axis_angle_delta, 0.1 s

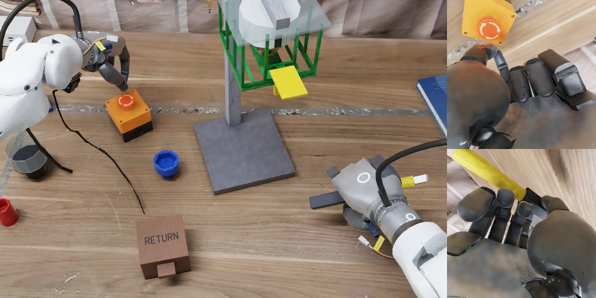R 500 -172 103, 43 -9 -90, -89 -20 -40, 19, tips -45 -145 237, -45 -176 237, -11 -127 172, 11 -127 167, 23 -134 139. L 733 258 124, 0 0 -100, 97 23 0, 0, tips -61 160 214, -64 166 216, -32 148 128, -13 150 125, 2 166 111. Camera -5 -6 892, 60 6 -80, 7 -100 -2

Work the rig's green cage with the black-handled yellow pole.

right position: -0.4 1.3 1.1; rotation: -0.55 -0.51 0.66 9.9; gripper: 0.0; thumb: 0.0 0.0 0.0
left position: 0.0 0.0 0.0; thumb: 0.0 0.0 0.0; index: 0.0 0.0 0.0
